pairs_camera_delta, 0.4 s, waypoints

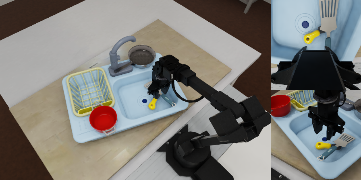R 84 9 747, -1 58 81, 85 -43 31, 33. Camera 736, 0 -56 -83

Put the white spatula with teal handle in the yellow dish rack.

position x=+17 y=-3 z=+14 rotation rx=+0.3 ry=+0.5 rz=-0.4 grip=+1
